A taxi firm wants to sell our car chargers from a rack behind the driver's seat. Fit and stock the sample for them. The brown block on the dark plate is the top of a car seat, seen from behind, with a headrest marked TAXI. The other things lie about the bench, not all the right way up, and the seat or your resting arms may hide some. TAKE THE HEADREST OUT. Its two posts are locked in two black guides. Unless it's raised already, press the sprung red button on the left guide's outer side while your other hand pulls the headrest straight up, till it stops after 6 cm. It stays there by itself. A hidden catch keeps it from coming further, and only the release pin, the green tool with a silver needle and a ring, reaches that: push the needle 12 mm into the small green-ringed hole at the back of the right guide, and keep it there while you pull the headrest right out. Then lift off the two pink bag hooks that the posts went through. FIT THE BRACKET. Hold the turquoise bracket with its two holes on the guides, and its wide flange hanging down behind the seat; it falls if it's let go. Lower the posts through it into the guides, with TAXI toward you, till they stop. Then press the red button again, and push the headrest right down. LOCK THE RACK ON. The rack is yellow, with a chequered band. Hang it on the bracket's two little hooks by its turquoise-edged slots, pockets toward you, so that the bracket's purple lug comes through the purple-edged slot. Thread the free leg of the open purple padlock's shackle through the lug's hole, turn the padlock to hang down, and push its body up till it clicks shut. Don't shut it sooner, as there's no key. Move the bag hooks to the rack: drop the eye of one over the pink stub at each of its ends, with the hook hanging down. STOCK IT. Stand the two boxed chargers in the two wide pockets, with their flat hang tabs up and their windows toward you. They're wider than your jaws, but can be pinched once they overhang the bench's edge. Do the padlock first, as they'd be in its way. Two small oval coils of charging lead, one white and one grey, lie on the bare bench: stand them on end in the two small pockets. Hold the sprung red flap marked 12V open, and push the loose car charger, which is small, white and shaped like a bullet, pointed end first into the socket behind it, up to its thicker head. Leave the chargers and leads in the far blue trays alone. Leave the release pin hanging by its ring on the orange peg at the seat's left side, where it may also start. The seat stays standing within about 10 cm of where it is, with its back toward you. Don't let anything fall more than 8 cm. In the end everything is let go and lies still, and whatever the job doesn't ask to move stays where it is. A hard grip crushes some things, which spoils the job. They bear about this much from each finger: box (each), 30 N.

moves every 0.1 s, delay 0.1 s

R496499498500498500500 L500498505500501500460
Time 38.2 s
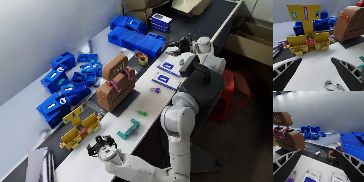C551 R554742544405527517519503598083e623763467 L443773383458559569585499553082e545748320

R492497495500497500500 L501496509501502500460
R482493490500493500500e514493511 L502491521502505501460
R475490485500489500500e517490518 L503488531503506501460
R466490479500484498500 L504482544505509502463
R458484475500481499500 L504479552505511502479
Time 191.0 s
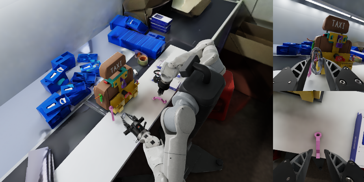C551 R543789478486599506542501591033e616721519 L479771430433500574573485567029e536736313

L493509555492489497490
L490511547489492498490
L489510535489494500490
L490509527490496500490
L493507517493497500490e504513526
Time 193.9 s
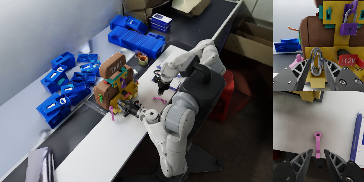C551 R543789478486599506542501591033e616721519 L471782456421513560560501580029e546764344

L501504501
L501504501
L501505502
L501506502
L502504502
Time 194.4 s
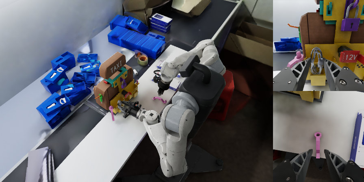C551 R543789478486599506542501591033e616721519 L470784456421512559560501580029e546764344

L500500500
L500500500500500500490
hold
hold
hold
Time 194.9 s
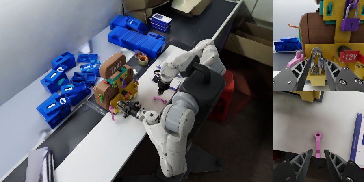C551 R543789478486599506542501591033e616721519 L471784456421512560560501580029e546764344

hold
R500504501 L501498500
R499508501500499499500 L501495500
R499518502 L503491500
R497525501 L504489500
R499526500 L504490499
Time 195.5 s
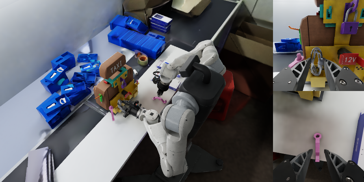C551 R542795479486599506541500591033e615723518 L471781456420512559560501580029e546764344

R499524500e502519491 L504491499
R499517500e503517492 L504494500
R500511499 L503496500
R499504500 L502499500
hold
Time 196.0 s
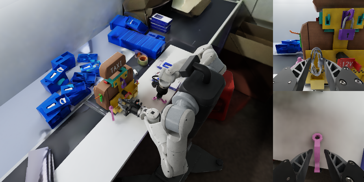C551 R542803480487599506541500591033e616728515 L472778456420512559560500580029e547763343

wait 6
L500501501502501502490
L499502501504502504490
L499505501503501504490
L499506501502500504490
L499505502503500504490
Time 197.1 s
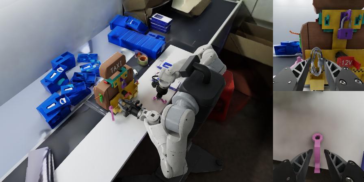C551 R542803479487599506541500591033e616728515 L472779456421505561561500579029e546763343

L498505501
L498505501
L499504501
L499503501
L499503501
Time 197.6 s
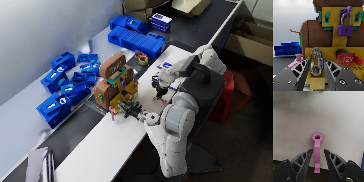C551 R542803479487599506541500591033e616728515 L472782456421502561561501579029e546764344

L499503502
L500504502
L500503502
L500504501500500499490
L499503501
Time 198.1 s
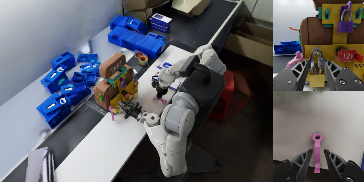C551 R542803479487599506541500591033e616728515 L472784456421503561561500579029e546764344

L499504501
L499503501500500500490
L499503501
L499504501499500499490
L499504502e505501503
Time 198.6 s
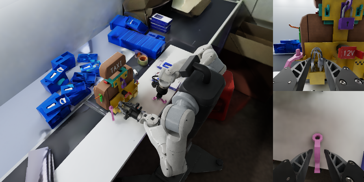C551 R542803479487599506541500591033e616728515 L472787456421504561561501579029e546764345

L499502502e505501503
L499504499
L499505499
L499504500500500499490
L499504500
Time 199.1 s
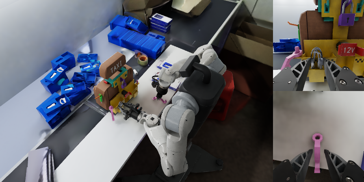C551 R542803479487599506541500591033e616728515 L472789456421505561561500579029e547764345

L499504500
L499502500
L498501500
L498499501
L498499501
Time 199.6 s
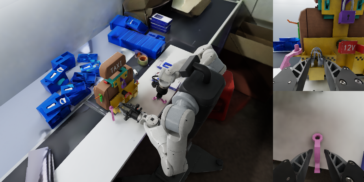C551 R542803479487599506541500591033e616728515 L472790456421506561561500579029e547764346

L499499500
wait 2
R500500500500500500466
R500500500500500500466
R500500500500500500481
R500500500500500500487
R500500500500500500487
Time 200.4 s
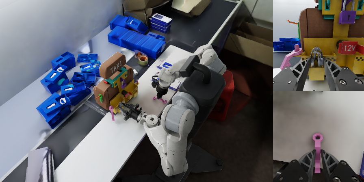C551 R542803479487599506541500591014e616728516 L472790456421505561561500579029e547764346

R500500500500500500487
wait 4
R500495500 L500500500499500500514
R500489500 L500500500499500500514
R499476501 L499499500500500500511
R498468502 L499500500
R490461509502497506490 L502500499
R484458514503495510490 L504500497
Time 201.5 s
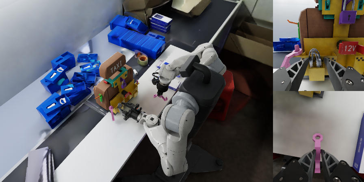C551 R541791480484599506539501592014e618723517 L471790456421506561561500579041e548764344

R476462522503491516490 L513500490
R468466527504487521490 L521499483
R472474530505489520490 L524497473497502497500
R475480525504490518490 L521493464495503495500
R476486526504490516490 L503486454491506492500e505466448
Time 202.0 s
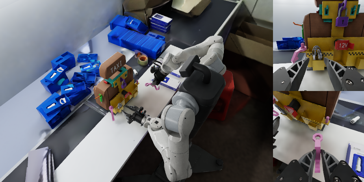C551 R525775492451587505519505598014e628711518 L480788445422511562563501578041e549756333

R475488527504490517490 L489482450488509489500e494456444
R475491528504490517490 L477476451487509489500
R476495527504490517490 L474477456487509489500
R481506522503492514490 L473478463489508491500
R487516518502494510490e501513497 L476483469489508491500e485464479
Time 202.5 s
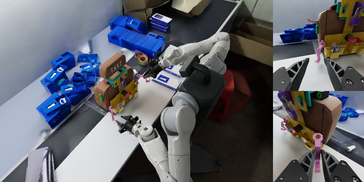C551 R511770504425566498498501600014e633707516 L469780421439541567575503566041e541735310

R493523510500497505490e499519497 L476486469489507491500e490471486
R498527505499499501490 L474485468489507492500
R500521501 L474487469489507492500
R501514501 L472488468489506492500
R501506500 L477490472491505493500
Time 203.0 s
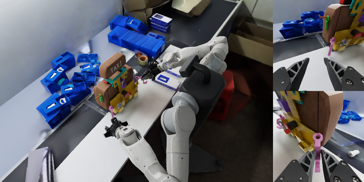C551 R509780507423563495494500600014e633712515 L456773405457563564584501555041e534721304

R500502499 L480492477493504494500
L488496485495502496500
L492498490497501498500e491488499
L498501496e494490499
L499501498
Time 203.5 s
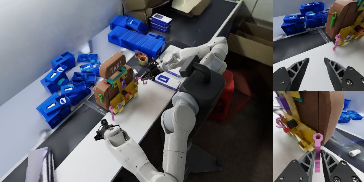C551 R509781507423563495494500600014e633713515 L450770399464570561586500551041e528716303

L501502500
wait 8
R501502499501501501490
R501503498
R502503496
R501502498
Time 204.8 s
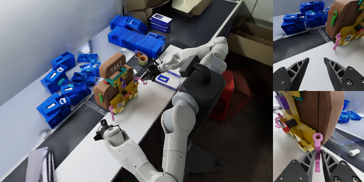C551 R510781506422563496495499600014e633713515 L450770399464571561586500551041e528715303

R501503497501500500490
R502505497
R502504495500500501490
R501504497
R501505498
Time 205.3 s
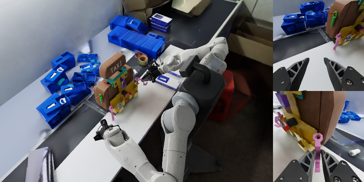C551 R510783505421562497495498600014e633714515 L450770399464571561586500551041e528715303

R500505500
R501506500
R501504499
R501504499
R500505500
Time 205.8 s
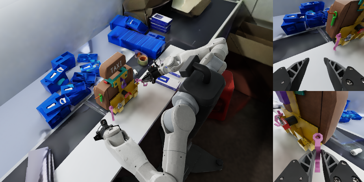C551 R510784505421562497495498600014e632715515 L450770399464571561586500551041e528715303

R501506500
R500500500
R500500500
hold
hold
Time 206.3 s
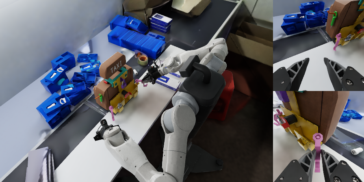C551 R510786505422562497495498600014e632715515 L450770399464571561586500551041e528715303

hold
R499496500
R500492500
R500489500
R500489500501501500490
R500494501
R500497500
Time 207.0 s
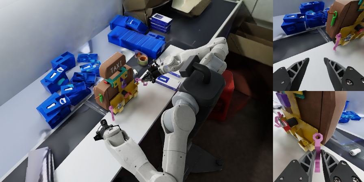C551 R510782505421562498496498600014e633714515 L450770399464571561586500551041e528715303

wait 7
R500501501
R500503501499499500490
R500505501
R500504502
R500504499
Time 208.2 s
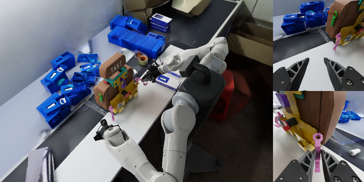C551 R510783506422562498495498600014e633714515 L450770399464571561586500551041e528715303

R500505499
R500506498
R501507498500499499490
R501505499
R500505499
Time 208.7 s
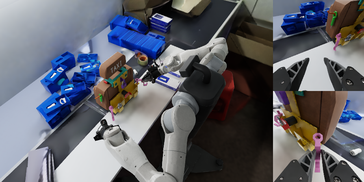C551 R510784505422562497495498600014e632715515 L450770399464571561586500551041e528715303

R500506499
R500500500
R500500500
hold
hold
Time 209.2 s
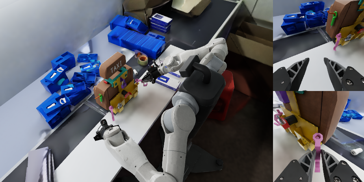C551 R510785505422563497494498600014e632715515 L450770399464571561586500551041e528715303

hold
R500498500
R500496500
R500494500
R500494500
R500494500
R501494500
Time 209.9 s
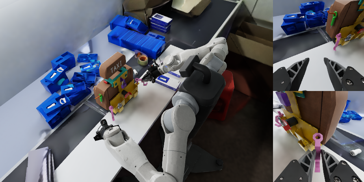C551 R510782505422563497494498600014e633714515 L450770399464571561586500551041e528715303

R501497500
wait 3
R500502499
R500504499
R500505499
R501505500
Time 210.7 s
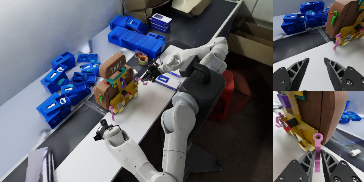C551 R510782505422562497494498600014e633714515 L450770399464571561586500551041e528715303

R501505499
R501506499
R500506499
R500506499
R501505498
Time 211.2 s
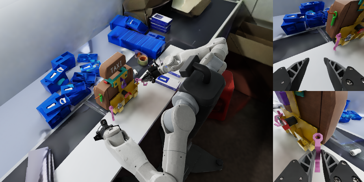C551 R510784505422562497495498600014e632714515 L450770399464571561586500551041e528715303

R501505498
R501506499
R500506499
R500500500
R500500500
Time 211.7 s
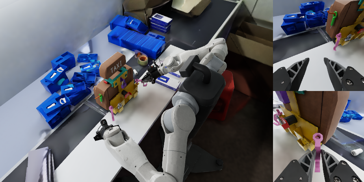C551 R510785505422563497494498600014e632715515 L450770399464571561586500551041e528715303

hold
hold
hold
R499496500
R500492500
R500489500
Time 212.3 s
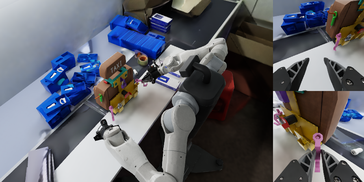C551 R510784505422563497494498600014e632715515 L450770399464571561586500551041e528715303

R501490501
R501495500
hold
hold
hold
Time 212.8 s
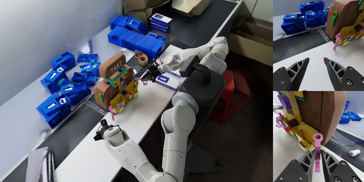C551 R510781505422562497494498600014e633713515 L450770399464571561586500551041e528715303

R502502500
R503503500
R503504499
R502505499
R501506499
R501506500
R501506499
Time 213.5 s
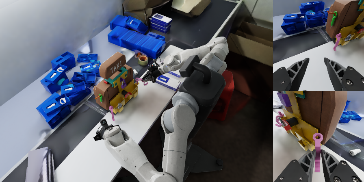C551 R510783505422562497494498600014e633713515 L450770399464571561586500551041e528715303

R500505499
R500506499
R501506500
R501506499
R501506499
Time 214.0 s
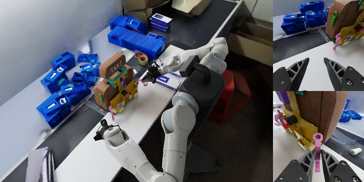C551 R510785505422563497495498600014e633714515 L450770399464571561586500551041e528715303

R500506499
R500506499
R501506499
R501506499
R501506499
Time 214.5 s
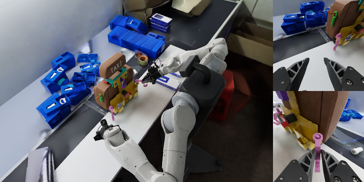C551 R510787505422562497495498600014e632715515 L450770399464571561586500551041e528715303

R501505499
R501506499
R501506499
R501507499
R500506499
